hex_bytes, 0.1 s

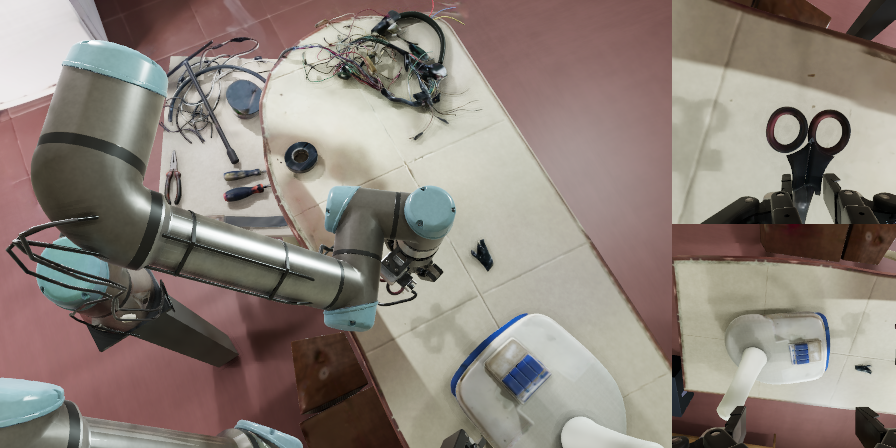R 195 715 -75, 42 87 25, -55 2 84, 87. L 141 1083 280, 0 100 0, -71 0 70, 29. Camera 1149, 0 95 32, 100 0 0

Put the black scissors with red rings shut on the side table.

8008008008008008000077EE9287CE8017FF7E9FF9
